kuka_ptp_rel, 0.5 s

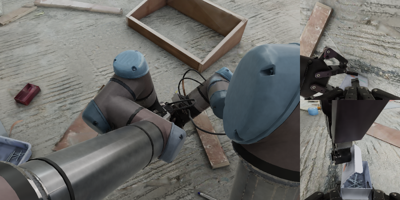R joints 78 -62 114 -117 -47 56, 498 -20 19, -18 72 -67, 97 24 0, 47. L joints 52 -78 119 -140 -98 -72, 473 -6 88, 5 -20 -98, -55 81 -19, 0. Camera 59 38 759, 62 -4 -78, -7 -100 0

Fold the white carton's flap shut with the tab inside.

R: GRIP(46.6)
L: PTP_REL {A1 0.99, A2 1.72, A3 -1.03, A4 -0.56, A5 -0.15, A6 0.98}
